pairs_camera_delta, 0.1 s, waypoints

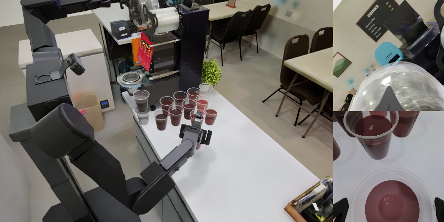R 150 111 1054, 27 4 96, 94 22 -27, 98. L -145 -574 1047, 95 -23 22, 24 97 -3, 0. Camera 882, 0 -75 -66

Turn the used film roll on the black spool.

R: position x=+0 y=-15 z=-13 rotation rx=-0.5 ry=-0.1 rz=+0.3 grip=+2 | L: position x=-5 y=-10 z=+11 rotation rx=-0.4 ry=-1.7 rz=+1.0
